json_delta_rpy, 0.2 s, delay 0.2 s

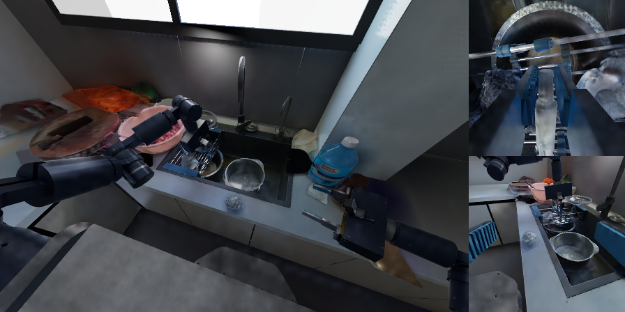R 407 -134 214, 28 93 -22, 96 -29 0, 92. L 647 363 11, 11 -10 -99, -98 16 -12, 15. Base. Head 17 50. Camera 149 24 661, 61 20 -77, 30 -95 -1

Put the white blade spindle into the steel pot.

{"right": {"grip": 0.99}, "left": {"position": {"x": 1.2, "y": -0.8, "z": 4.0}, "rotation": {"roll": 0.0, "pitch": -0.2, "yaw": 0.0}, "grip": 0.00}}
